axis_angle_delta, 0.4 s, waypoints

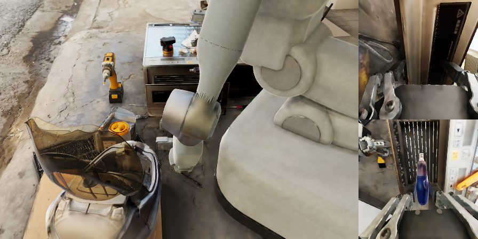R 291 -158 207, 11 -1 -99, 62 -78 7, 32. L 334 -21 77, 62 -78 -6, 4 -4 100, 88. Camera -210 729 795, 45 -62 -65, -81 -58 0

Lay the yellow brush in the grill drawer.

right position: 1.1 -1.2 -8.5; rotation: -0.82 -0.57 -0.02 7.8; gripper: 0.0
left position: -1.8 2.3 0.1; rotation: 0.79 0.61 -0.01 13.3; gripper: 9.0
